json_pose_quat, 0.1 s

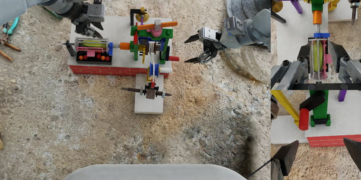R 514 -171 191, 2 70 -72, 100 -4 -1, 74. L 527 118 323, 0 -40 -92, -100 5 -2, 27. Camera 104 12 1201, 26 0 -97, -1 -100 0
{"right": {"position": [0.514, -0.171, 0.191], "rotation": [0.265, -0.670, -0.640, -0.267], "gripper": 0.074}, "left": {"position": [0.527, 0.118, 0.323], "rotation": [0.140, 0.674, -0.711, 0.146], "gripper": 0.027}}

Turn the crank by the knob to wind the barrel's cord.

{"right": {"position": [0.516, -0.183, 0.198], "rotation": [0.262, -0.674, -0.637, -0.266], "gripper": 0.075}, "left": {"rotation": [0.140, 0.674, -0.710, 0.146], "gripper": 0.028}}
